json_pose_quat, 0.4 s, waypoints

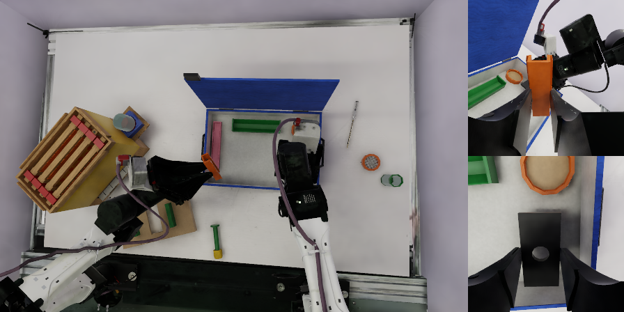R 357 -248 81, 51 -5 -86, -10 -100 0, 46. L 328 -38 243, 54 -82 17, -76 -40 51, 22. Camera 327 -194 896, 5 13 -99, 4 -99 -13
{"right": {"position": [0.357, -0.248, 0.081], "rotation": [0.013, 0.964, -0.048, 0.263], "gripper": 0.046}, "left": {"position": [0.328, -0.038, 0.243], "rotation": [0.528, 0.627, -0.142, 0.554], "gripper": 0.022}}

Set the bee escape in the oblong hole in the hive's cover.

{"right": {"position": [0.353, -0.249, 0.101], "rotation": [0.011, 0.962, -0.044, 0.268], "gripper": 0.000}, "left": {"gripper": 0.000}}
